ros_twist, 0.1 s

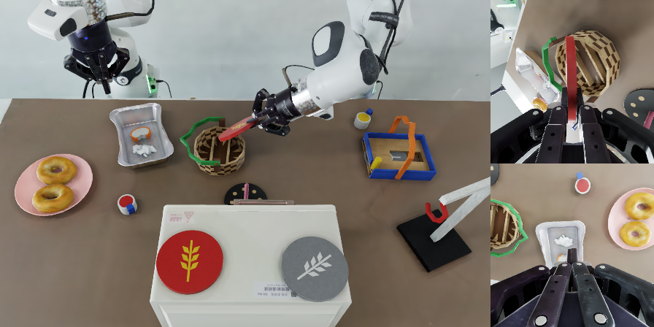R 442 -305 325, 1 0 -100, 23 -97 0, 0. L 382 16 151, -23 -63 -74, 55 54 -64, 11. Camera 1059 -40 887, -59 4 -80, 2 100 3

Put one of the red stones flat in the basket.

right_twist: {linear: {x: 0.000, y: 0.000, z: 0.000}, angular: {x: 0.00, y: 0.00, z: 0.00}}
right_gripper: {position: 0.000}
left_twist: {linear: {x: -0.035, y: 0.007, z: -0.065}, angular: {x: -0.30, y: 0.62, z: 1.09}}
left_gripper: {position: 0.000}
